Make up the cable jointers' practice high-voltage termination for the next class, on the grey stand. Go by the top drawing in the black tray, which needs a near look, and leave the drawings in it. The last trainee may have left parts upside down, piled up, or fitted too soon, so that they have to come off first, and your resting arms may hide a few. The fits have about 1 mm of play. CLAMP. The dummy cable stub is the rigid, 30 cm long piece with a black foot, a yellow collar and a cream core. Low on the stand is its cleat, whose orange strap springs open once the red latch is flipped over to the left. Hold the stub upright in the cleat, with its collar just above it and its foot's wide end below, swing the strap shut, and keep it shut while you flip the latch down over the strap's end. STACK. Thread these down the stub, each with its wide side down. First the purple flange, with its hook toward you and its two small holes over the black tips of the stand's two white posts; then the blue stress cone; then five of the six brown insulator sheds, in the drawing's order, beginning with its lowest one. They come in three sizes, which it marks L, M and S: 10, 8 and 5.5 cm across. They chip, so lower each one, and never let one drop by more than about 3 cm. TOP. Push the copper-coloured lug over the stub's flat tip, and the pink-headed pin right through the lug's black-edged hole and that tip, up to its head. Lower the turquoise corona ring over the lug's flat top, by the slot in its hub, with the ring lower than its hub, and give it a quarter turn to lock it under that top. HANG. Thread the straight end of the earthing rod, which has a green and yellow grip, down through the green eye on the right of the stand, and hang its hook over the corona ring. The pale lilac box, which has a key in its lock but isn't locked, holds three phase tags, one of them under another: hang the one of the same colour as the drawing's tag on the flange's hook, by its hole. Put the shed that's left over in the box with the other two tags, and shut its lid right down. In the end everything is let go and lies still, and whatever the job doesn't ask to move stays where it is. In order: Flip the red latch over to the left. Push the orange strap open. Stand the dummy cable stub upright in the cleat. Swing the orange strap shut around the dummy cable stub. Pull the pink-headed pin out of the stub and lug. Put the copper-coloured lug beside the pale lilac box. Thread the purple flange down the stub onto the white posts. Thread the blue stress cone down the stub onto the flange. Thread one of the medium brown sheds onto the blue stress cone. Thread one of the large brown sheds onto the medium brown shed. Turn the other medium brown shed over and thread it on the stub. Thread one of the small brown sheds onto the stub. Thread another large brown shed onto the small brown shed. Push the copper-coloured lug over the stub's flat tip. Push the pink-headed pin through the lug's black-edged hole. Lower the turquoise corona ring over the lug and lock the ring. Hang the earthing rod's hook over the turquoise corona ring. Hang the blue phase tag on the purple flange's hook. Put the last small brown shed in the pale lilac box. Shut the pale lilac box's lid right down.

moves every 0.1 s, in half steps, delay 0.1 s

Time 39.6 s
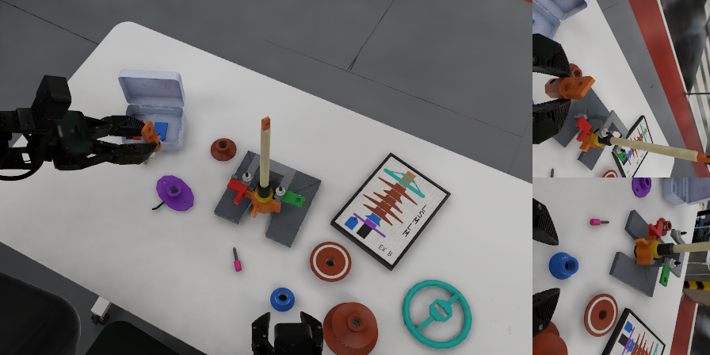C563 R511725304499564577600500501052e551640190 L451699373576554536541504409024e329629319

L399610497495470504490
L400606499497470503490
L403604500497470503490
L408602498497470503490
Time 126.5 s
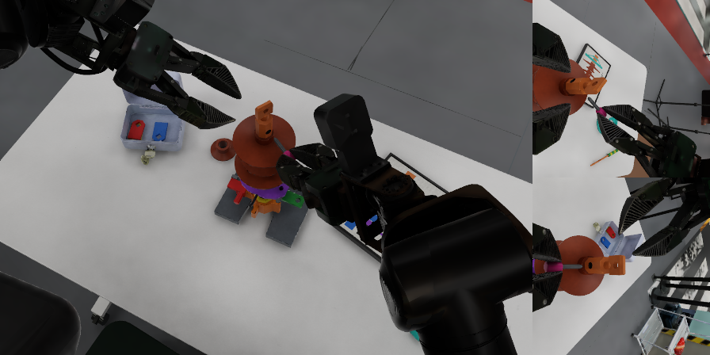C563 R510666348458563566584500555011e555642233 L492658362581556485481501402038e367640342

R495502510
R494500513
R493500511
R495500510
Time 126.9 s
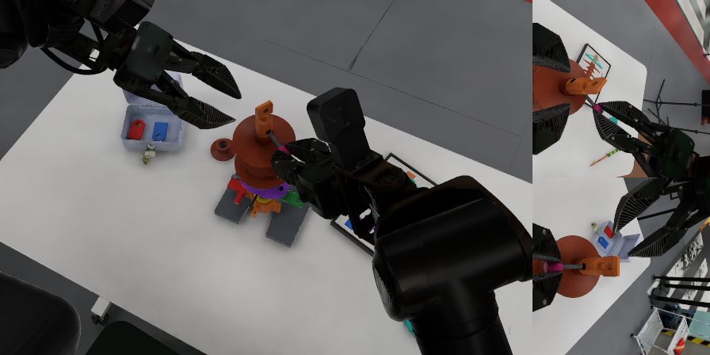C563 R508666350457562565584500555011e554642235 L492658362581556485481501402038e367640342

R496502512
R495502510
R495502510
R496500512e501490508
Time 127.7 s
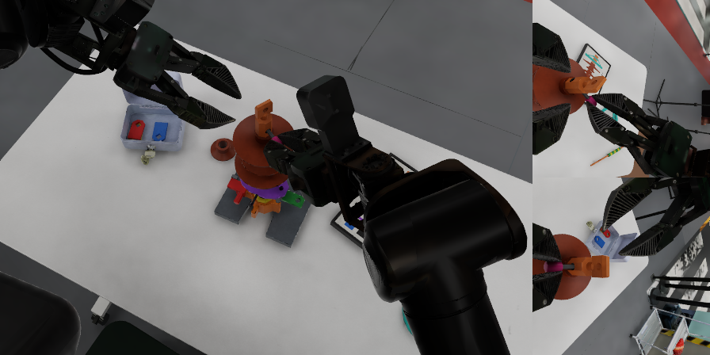C563 R505666354458563565584500555011e553642240 L492658362581556485481501402038e367640342

R495500510
R494500513
R495500510
R495500510
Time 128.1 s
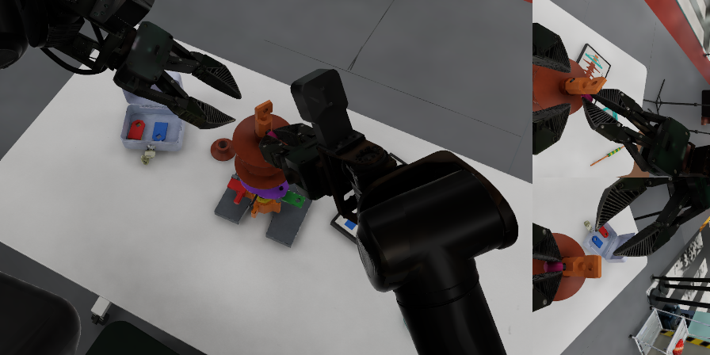C563 R504666356457563565584500555011e552642242 L492658362581556485481501402038e367640342

R494500513
R493500511
R498500505e503490503
R500500500
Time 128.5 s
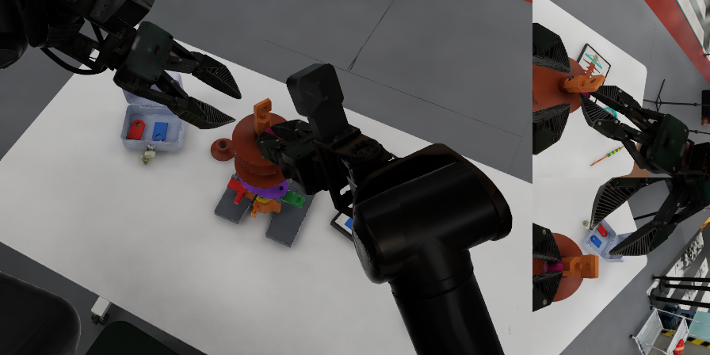C563 R503666358458563565584500555011e552642244 L492658362581556485481501402038e367640342

R500500500
hold
hold
hold
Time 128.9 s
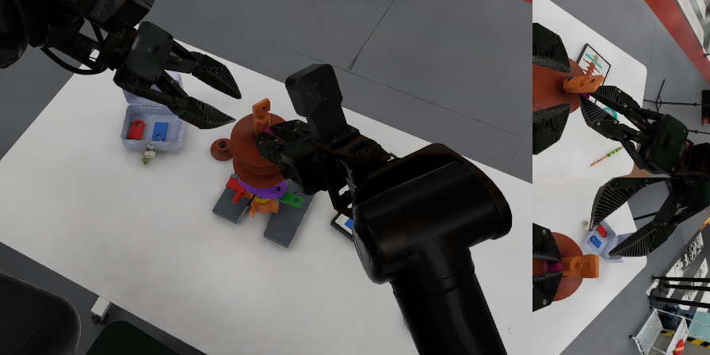C563 R503666358458563565584500554011e552641244 L492658362581556485481501402038e367639342

R500500500500500500514 L477534519512518511500
R500500500500500500512 L452568538527536522500
R500500500500500500510 L439590551531538529500
L441590548531538529500
R520488472 L441588548531538527500
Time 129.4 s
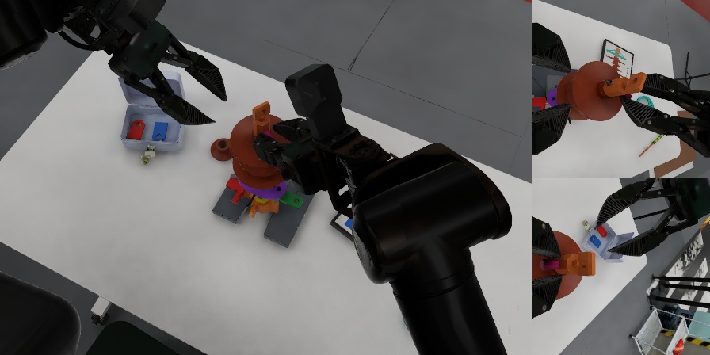C563 R503666358458563565584500554021e553641242 L483671369567571478455516412038e366635343

R539476442 L441586548531540527500
R569498429502510499500 L441586548531540527500
R579528428503516501500 L443584548531540527500
R586564425501520502510 L443584548531540527500
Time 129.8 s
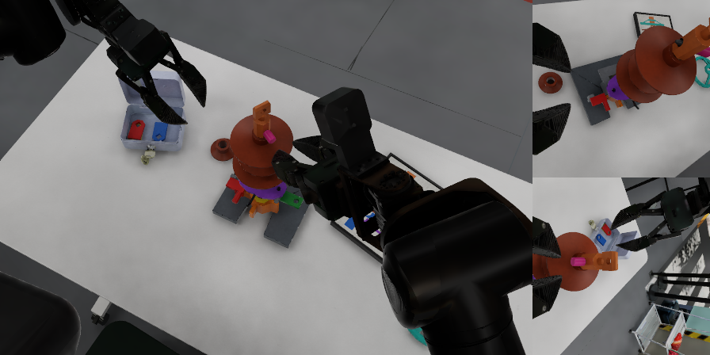C563 R512665347460561568586499551022e556638229 L470688379545587481427523436038e369634344

R590578430503524501510 L444582547530540525500
R589592428503526501513 L444582545530538525505
R589594427501524502508 L442582546531538527505
R590596424498524501510 L444582545531540527505
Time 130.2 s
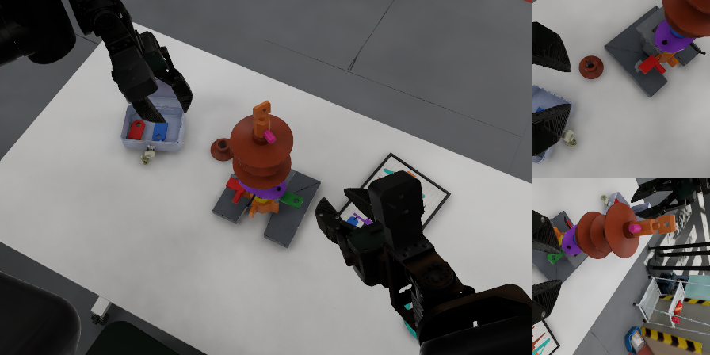C563 R532680333472557578594499534035e557632202 L457706390520598496406518471042e374634345

R592594425500526500507 L444582547530540525500
R592596423498526501511 L442580546530540525500
R591604420496524501508 L442580546531540527500
R589600420499524503511 L468548524516524516500
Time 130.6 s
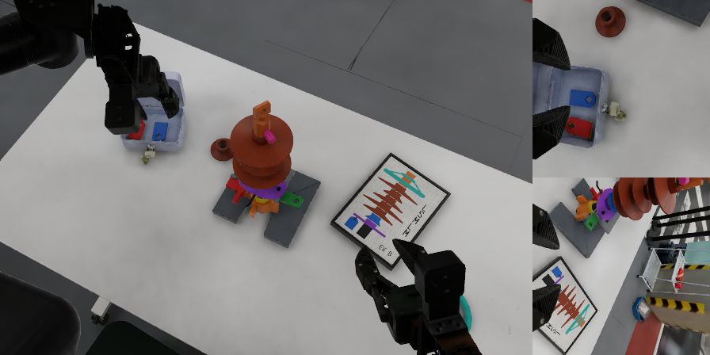C563 R548694322485554583598498519044e556621191 L446721400505599514400505500044e377635346

R591600420501526502507 L492516501502506506500
R591598421501526502510
R590596424499524503507
R591592426501524502511
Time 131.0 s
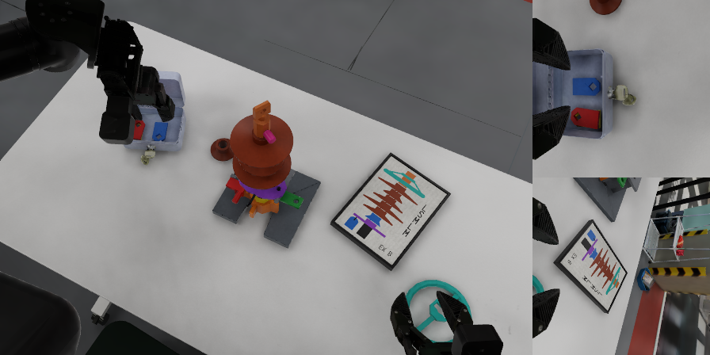C563 R567712307500551586600499501054e555621188 L443725401501598518400500507044e378636346

R589588428503524501508
R551558452500514500505
R514522480
hold
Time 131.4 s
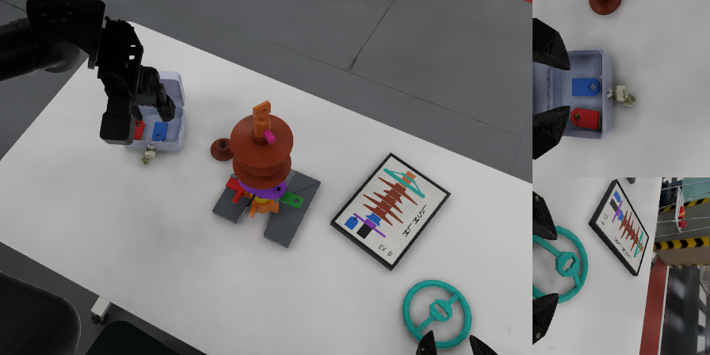C563 R580725297510550586599500488063e553630187 L444725401501598518400500507044e378636346

hold
hold
R501518521498502501496
R499536540
R501530552502500499494
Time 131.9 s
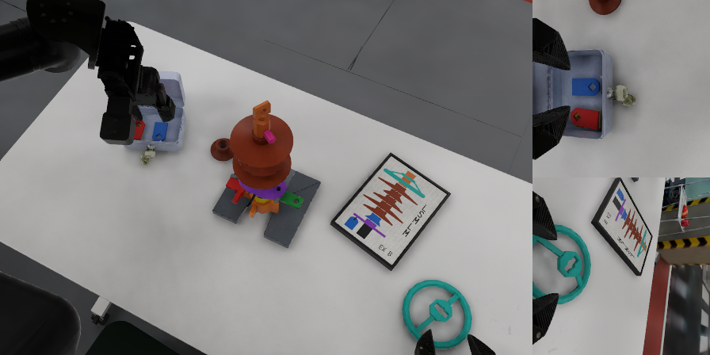C563 R580728299511551585599500488062e552633188 L444725401501598518400500507044e378636346

R506522549504500499495
R508516542
R508514535
R507504521
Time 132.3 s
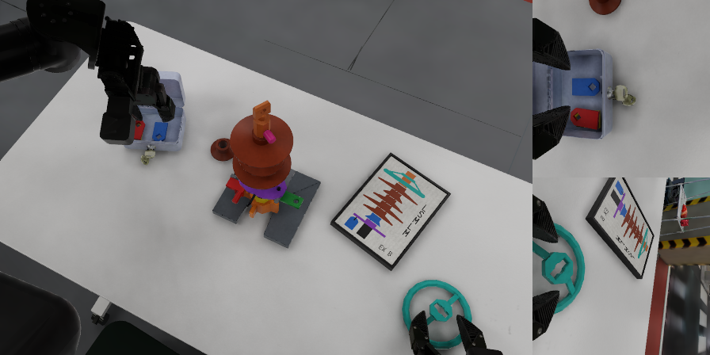C563 R580734307511550586599500488057e549644191 L444725401501598518400500507044e378636346

R503498508
R501500502500500500468
R500500500498500501468
R500500500498500501476
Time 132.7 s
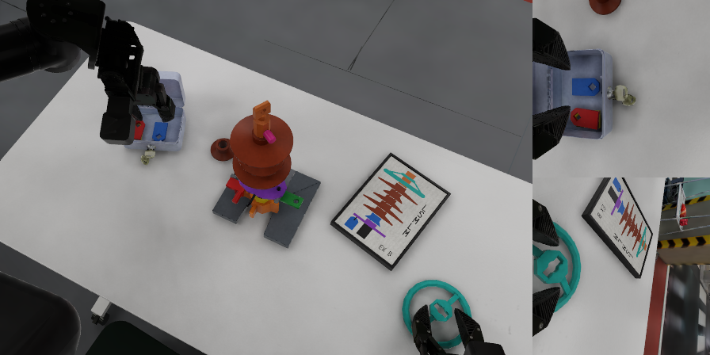C563 R581734309511550586599500487044e549646192 L444725401501598518400500507044e378636346

R501498502500500500488
R501498502500500500488
R501498502500500500488
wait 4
R498466501
R497432503500498500490
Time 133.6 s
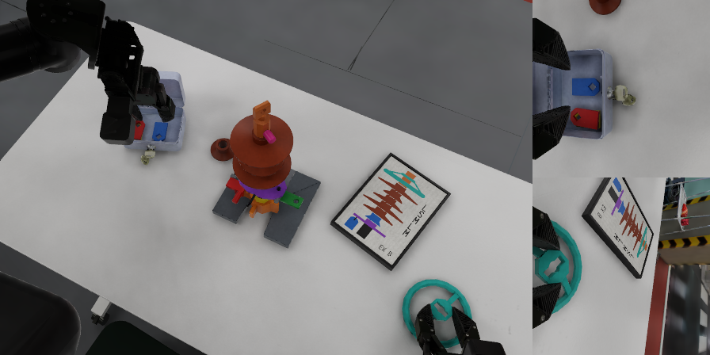C563 R581733309511551586599500487038e550644192 L444725401501598518400500507044e378636346

R482408515502488499490
R466402523502480499490
R446400534499470498490
R437396545499462498490
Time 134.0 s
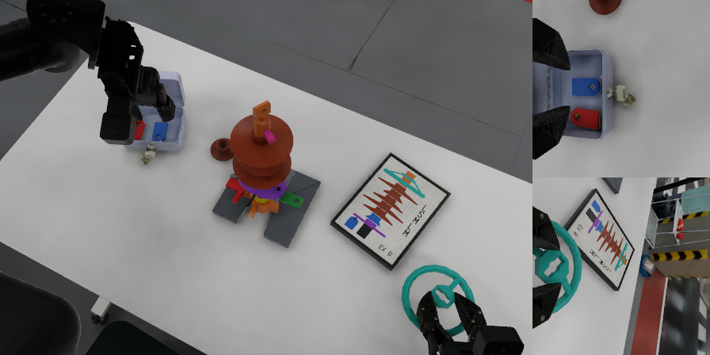C563 R575716312502551586600501498038e554631190 L444725401501598518400500507044e378636346

R435392550504462499490
R437392550504462499490
R434394548501460497490
R438390553503462497490
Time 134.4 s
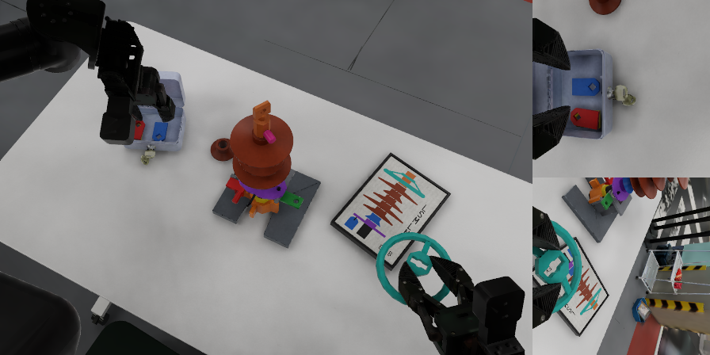C563 R560697320477552582596501527038e556625192 L443725401501598518400500507044e378636346

R434388555506462498490
R434388555506462500490
R436386554504462501490
R436386554504464499490
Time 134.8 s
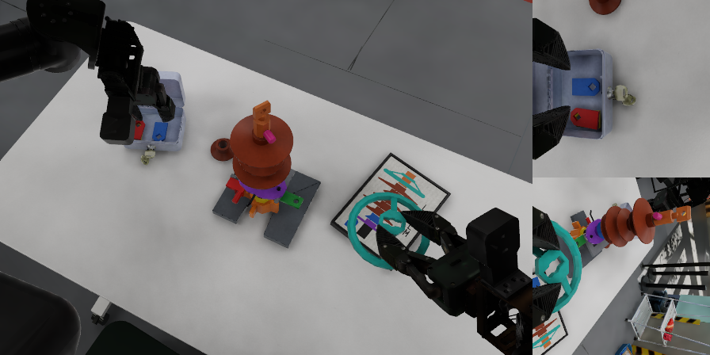C563 R546677329454552572584502554038e557630200 L443725401501598518400500507044e378636346

R437386556506464498490e506534602
R434392553504462501490e504520613
R434390553505462502490
R435394550504462499490
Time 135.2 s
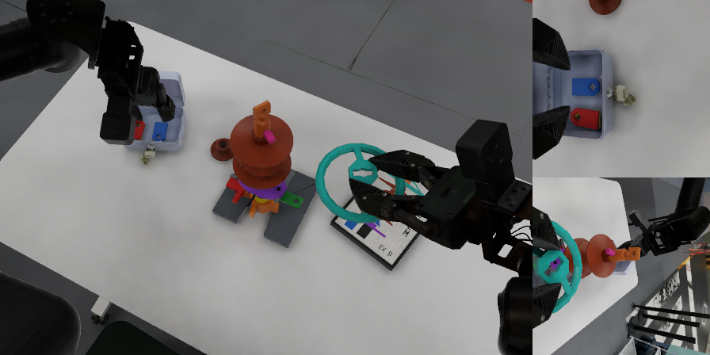C563 R532656338435551556566501575038e558636219 L443725401501598518400500507044e378636346

R463438532502480499490
R490478514
R504504501
hold
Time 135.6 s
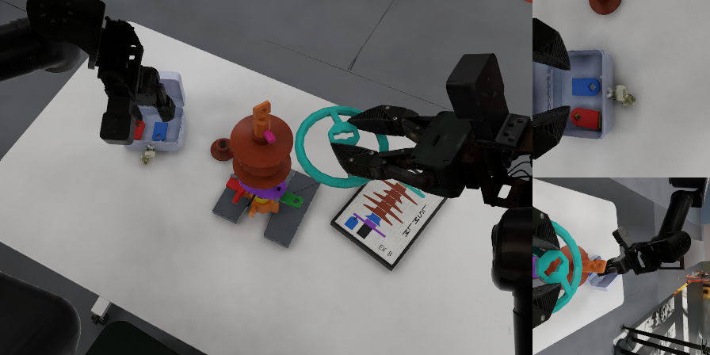C563 R525645343429551548556500583038e558633234 L443725401501598518400500507044e378636346

hold
R474500524500484500490
R448498546500468500490
R429494559500462500490
R436492559500464500490
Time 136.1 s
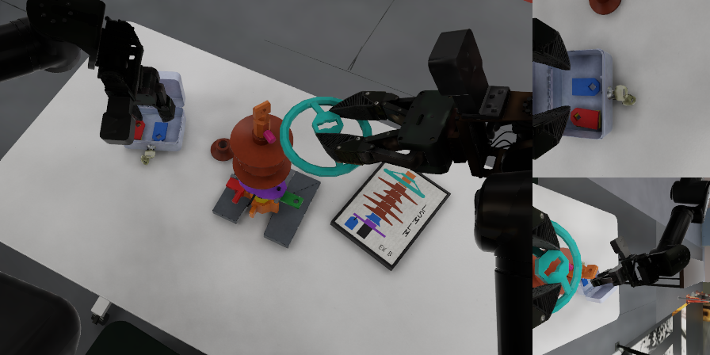C563 R519645349422551537543500590038e554633244 L443725401501598518400500507044e378636346

R436494554500468500490
R438500552500472500490
R440512536500484500490
R444524522500494500490
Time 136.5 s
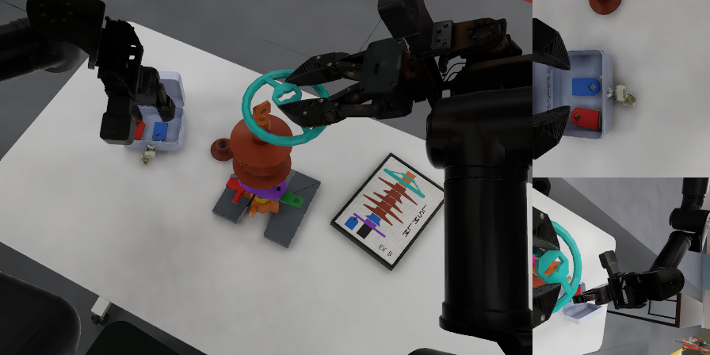C563 R505645359416551519522500598038e545629264 L443725401501598518400500507044e378636346

R463530509
R473532503
R488518502e503498497
R494508500e504492499
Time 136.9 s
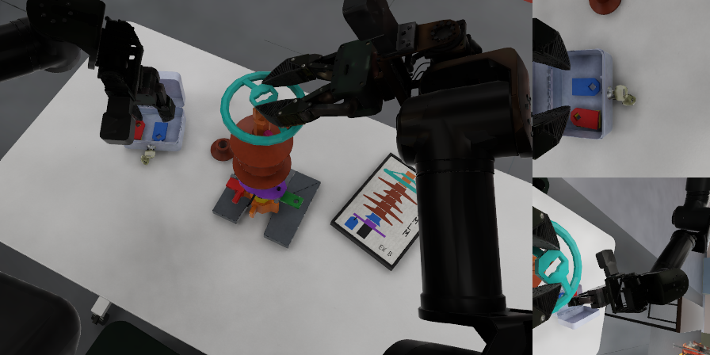C563 R498650361416551517520500598038e542631266 L443725401501598518400500507044e378636346

R504502501
hold
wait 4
R502506499
R502512499
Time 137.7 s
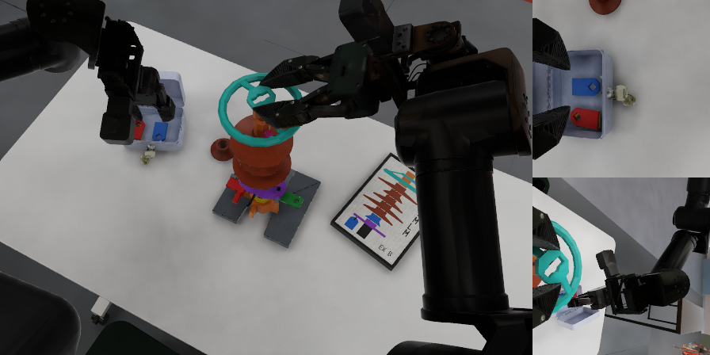C563 R498650361416551517520500598038e543631266 L443725401501598518400500507044e378636346

R501514497
R501516497
R501518497
R499518498
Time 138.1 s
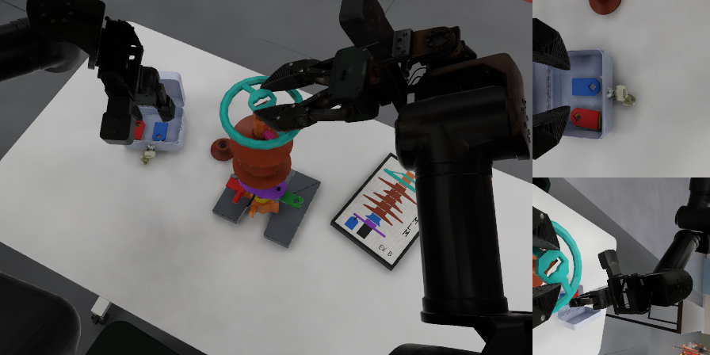C563 R499652361416551518520499598038e543632265 L443725401501598518400500507044e378636346

R500518500
R500516500
R499516498e504498494
R497516499e506496494
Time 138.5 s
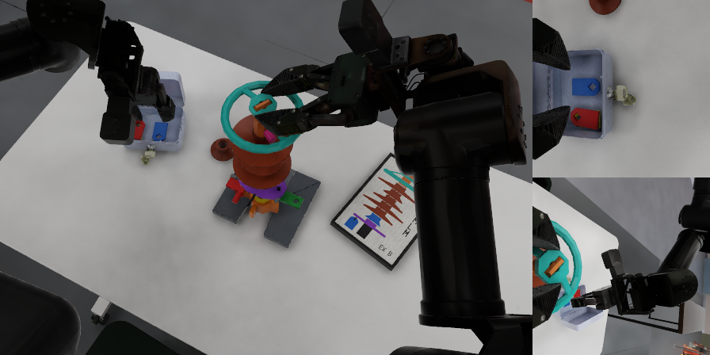C563 R499655361416551518520499598038e543633265 L443725401501598518400500507044e378636346

R502518499
R502514499
R502514499
R500518500
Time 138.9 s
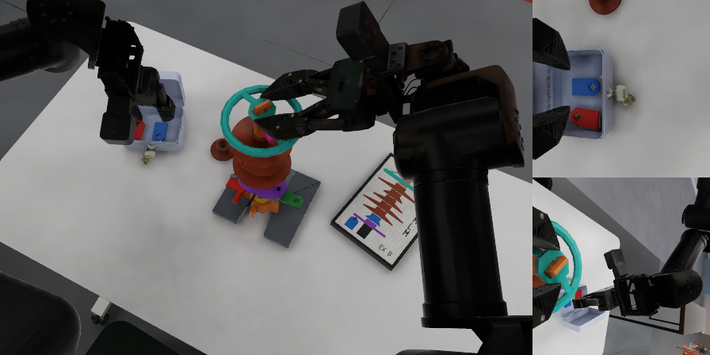C563 R499658361416551517520499598038e543632265 L443725401501598518400500507044e378636346

R497518499
R497516499
R497516499
R497516499
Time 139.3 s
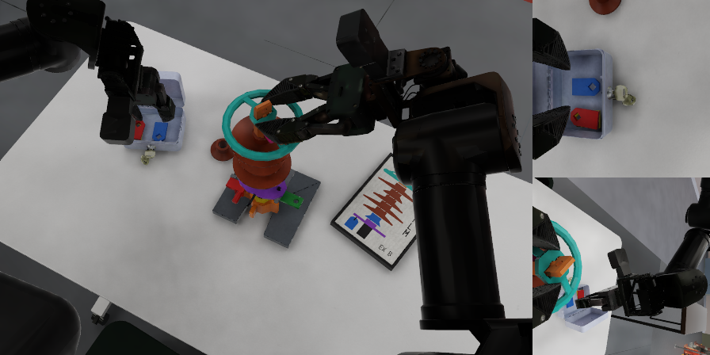C563 R499661361416551518520499598038e543634264 L443725401501598518400500507044e378636346

R496512499
R500500500500500500490
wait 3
R500502500500516500490
R501502502500532500490
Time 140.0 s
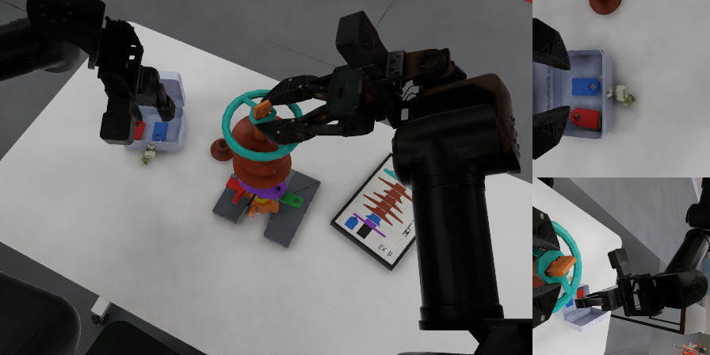C563 R499661362416551520522499597038e544634263 L443725401501598518400500507044e378636346

R501506497500536500490
R501506497500536500490
R501506497500536500490
R501504497499538498490
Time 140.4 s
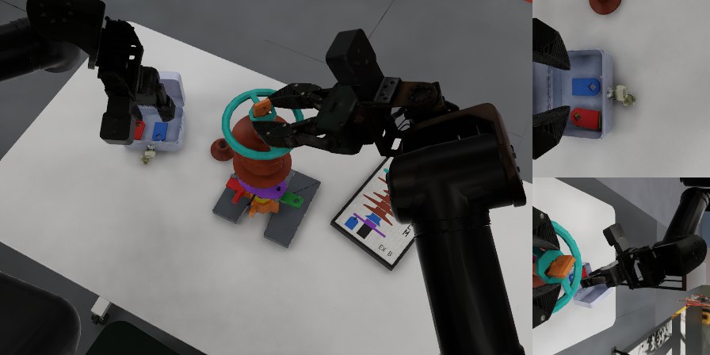C563 R499661362424551541547499588038e550637252 L443725401501598518400500507044e378636346

R501504497499538498490
R501504497500536500490
R501504497500536500490
R501504497500536500490
